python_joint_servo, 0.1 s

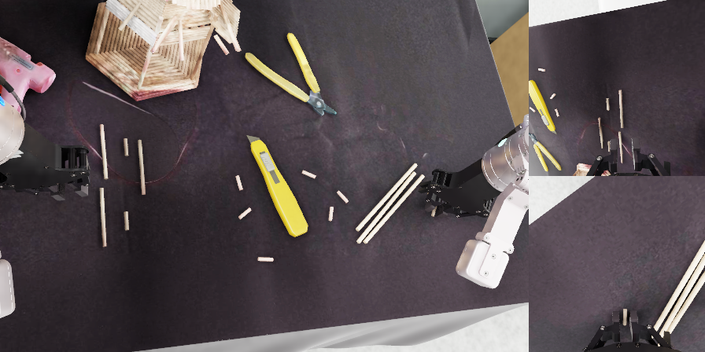R joints 89 60 -121 -89 -20 -25 51, 381 -343 10, 0 -1 -100, 49 87 -1, 12. L joints -89 53 112 -94 31 -44 -27, 393 145 78, -1 -48 -88, 2 88 -48, 18. Camera 159 184 709, 34 -35 -87, -13 -94 32
right.servo_j([1.547, 1.054, -2.108, -1.561, -0.350, -0.439, 0.895])
right.gripper.move(0.012)
left.servo_j([-1.551, 0.928, 1.959, -1.636, 0.542, -0.770, -0.475])
left.gripper.move(0.018)

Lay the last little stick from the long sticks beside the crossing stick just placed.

right.servo_j([1.540, 1.052, -2.109, -1.558, -0.349, -0.429, 0.891])
right.gripper.move(0.004)
left.servo_j([-1.523, 1.056, 1.931, -1.622, 0.658, -0.866, -0.278])
